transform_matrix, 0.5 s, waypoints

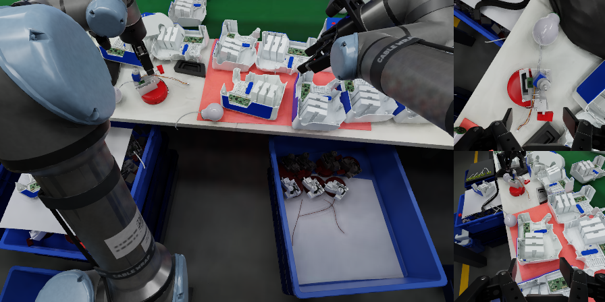R 613 -84 204, 6 65 -76, 96 -26 -14, 68. L 651 384 112, -1 2 -100, 82 57 0, 78. Camera 75 -10 755, 43 14 -89, 15 -99 -8
right matrix: 0.289 0.955 0.064 0.613 0.714 -0.259 0.651 -0.084 0.638 -0.143 -0.757 0.204; gripper: 0.068
left matrix: -0.569 0.822 -0.014 0.651 0.822 0.569 0.017 0.384 0.022 -0.002 -1.000 0.112; gripper: 0.078

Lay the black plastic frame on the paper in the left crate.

right matrix: 0.289 0.955 0.063 0.613 0.714 -0.259 0.651 -0.084 0.638 -0.143 -0.757 0.204
left matrix: 0.041 0.999 0.013 0.722 0.982 -0.043 0.186 0.245 0.186 0.005 -0.983 0.122; gripper: 0.061
